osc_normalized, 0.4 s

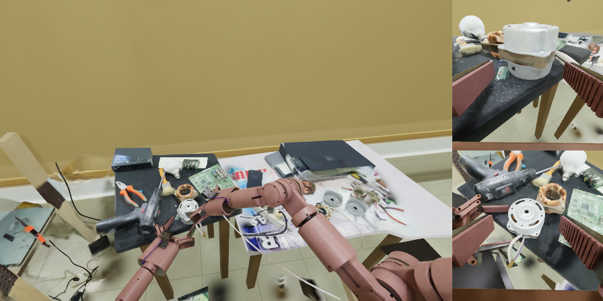R 500 99 97, 40 63 -67, 85 -53 0, 81. L 487 144 22, 92 -34 -21, -34 -94 1, 81. Base. Camera 55 -2 700, 77 0 -63, 0 -100 0

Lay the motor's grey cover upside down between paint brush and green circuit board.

[0.004, 0.010, -0.023, 0.000, 0.000, 0.000, -1.00, 0.073, -0.019, 0.002, 0.003, -0.002, 0.006, -1.00, 0.000, 0.000, 0.000]
